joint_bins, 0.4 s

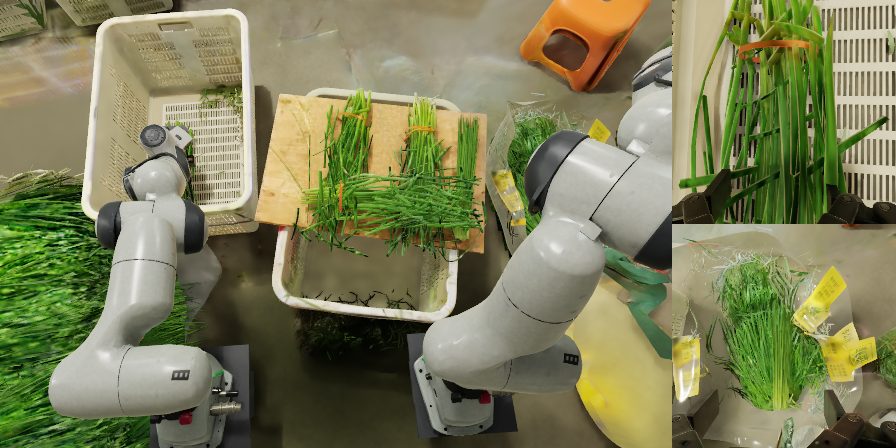R joints -10 24 -41 -109 32 130 -68, 463 -765 538, 20 0 -98, -1 -100 0, 87. L joints 0 96 16 -54 -24 160 17, 709 469 62, 21 12 -97, 5 -99 -11, 75. Camera -27 -32 1526, 32 -2 -95, -7 -100 0

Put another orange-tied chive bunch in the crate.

128 128 128 128 128 128 128 251 128 127 128 126 128 128 129 217
